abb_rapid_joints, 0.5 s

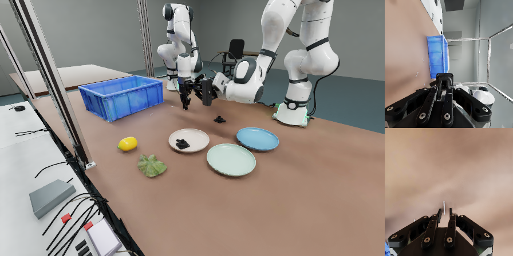R joints 71 24 -13 -132 13 154 -110, 289 -92 20, 0 0 -100, 38 92 0, 27. L joints -25 15 4 -136 -107 104 63, 444 113 244, 3 -100 -8, -3 -8 100, 18. Camera 1082 696 479, -64 -59 -49, -67 74 0
T_ROB_R: MoveAbsJ [70.8,23.7,-13.2,-131.9,12.7,153.9,-109.7], vmax, fine, tool0;
T_ROB_R: g_MoveTo 26.9;
T_ROB_L: MoveAbsJ [-24.9,14.9,4.2,-136.1,-107.0,103.8,62.6], vmax, fine, tool0;
T_ROB_L: g_MoveTo 17.8;

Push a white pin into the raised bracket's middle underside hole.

T_ROB_R: MoveAbsJ [70.9,23.3,-13.2,-132.6,12.6,154.2,-109.6], vmax, fine, tool0;
T_ROB_R: g_MoveTo 26.5;
T_ROB_L: MoveAbsJ [-23.9,16.7,3.5,-137.3,-108.8,98.6,63.9], vmax, fine, tool0;
T_ROB_L: g_MoveTo 0.0;
